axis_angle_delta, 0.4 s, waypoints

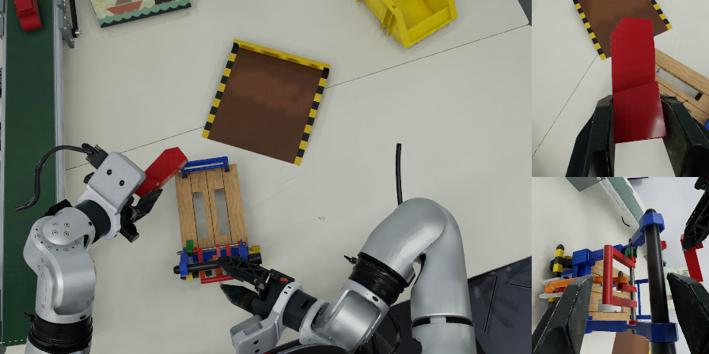R 229 42 151, 70 66 -29, 45 -9 89, 54. L 374 104 189, 44 -63 -64, -86 -51 -8, 28. Camera 78 37 947, 32 -11 -94, -33 -94 0

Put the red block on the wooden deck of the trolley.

right position: 0.0 0.0 0.0; rotation: -0.50 -0.26 0.82 0.1; gripper: 5.5
left position: -1.1 -2.7 -3.4; rotation: 0.05 0.04 -1.00 19.0; gripper: 0.0
